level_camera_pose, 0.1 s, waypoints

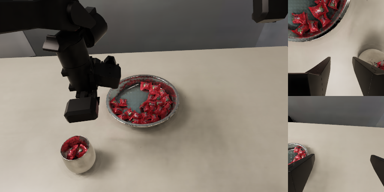R 262 155 381, -8 63 77, 99 1 10, 86. L -138 357 326, 5 100 1, 11 1 -99, 34. Camera 464, -2 70 71, 100 3 0
R565539345492563577599501510086 L465589331505600501511501401034

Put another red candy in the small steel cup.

R566539345 L475597351512599502517500401034
